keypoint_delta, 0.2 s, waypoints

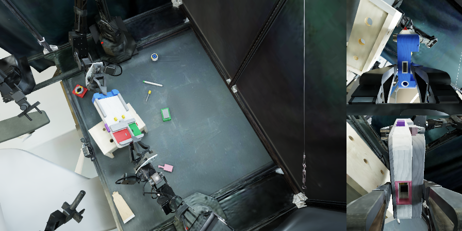R -154 840 163, -58 -1 81, 43 -85 30, 34. L -282 844 352, 54 2 -84, 46 -84 28, 22. Camera 1037, 0 95 30, 100 0 0

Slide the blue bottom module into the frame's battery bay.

R506515507523476516487531491 L506514504489517494516483510
